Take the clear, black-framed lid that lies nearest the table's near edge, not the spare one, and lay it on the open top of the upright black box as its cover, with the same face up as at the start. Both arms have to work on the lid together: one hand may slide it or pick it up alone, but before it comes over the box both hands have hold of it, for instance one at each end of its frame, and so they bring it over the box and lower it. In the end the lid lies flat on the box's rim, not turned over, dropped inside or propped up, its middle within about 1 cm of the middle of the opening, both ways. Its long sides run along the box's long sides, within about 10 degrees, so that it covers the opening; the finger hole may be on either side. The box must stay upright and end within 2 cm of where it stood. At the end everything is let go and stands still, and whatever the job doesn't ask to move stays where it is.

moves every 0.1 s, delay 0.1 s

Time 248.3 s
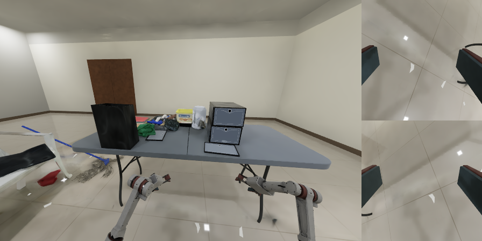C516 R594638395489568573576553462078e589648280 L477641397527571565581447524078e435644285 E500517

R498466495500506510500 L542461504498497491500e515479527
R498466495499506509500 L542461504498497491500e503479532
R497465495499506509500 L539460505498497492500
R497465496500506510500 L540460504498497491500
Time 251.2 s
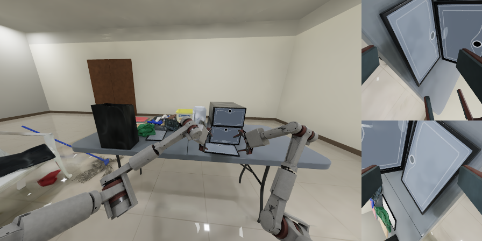C516 R586583417475562574519578441078e582609323 L545580415549562562538421549078e440578335 E500517

R492504510 L499500498
R492504511500498500500e505501500 L499500498
R492505510e507500501 L499500498
R494505510499499499500 L499500498
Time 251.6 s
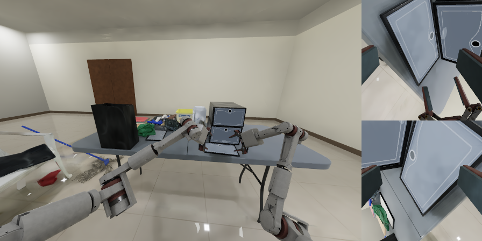C516 R583585421473563573521578441078e582609323 L545579415549561562538421548078e439578335 E500517

R492504510499498499500 L500500498
R494503508 L500500498
R494503508500498500500
R493504510 L499500498
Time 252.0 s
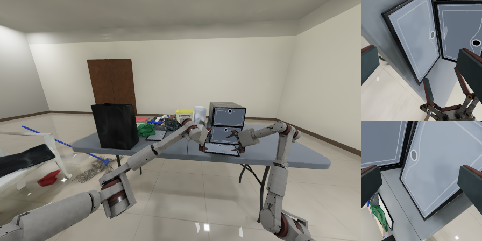C516 R580587426472563572523577441078e583608324 L545579414549561562538421549078e438578335 E500517

R493505511 L499500498
R492504510499498500500 L499501498
R491504510e505497503 L499501498
R492504511500498500500e505498502 L500500498
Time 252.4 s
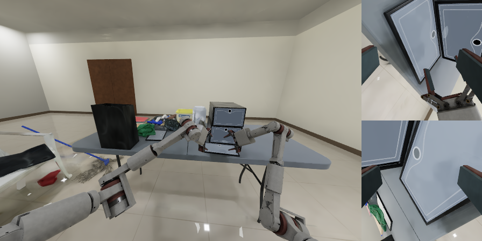C516 R577589431470564571524577441078e582607324 L545579413549561562538421549078e438579335 E500517

R494505510 L500500498
R494503508 L499500498
R494504508500498499500
R493505510 L499500498
